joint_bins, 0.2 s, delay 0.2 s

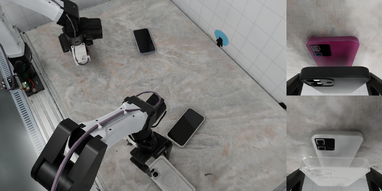R joints 24 89 51 -59 28 -77, 233 -297 57, 9 -49 -87, 98 20 -1, 75. L joints -22 88 49 -57 -30 78, 234 304 54, 10 49 -87, -98 19 -1, 75. Camera 69 -465 832, 29 45 -85, 84 -54 0

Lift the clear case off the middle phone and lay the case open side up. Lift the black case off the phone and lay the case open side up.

118 119 131 137 113 124 199 130 119 135 123 148 118 199
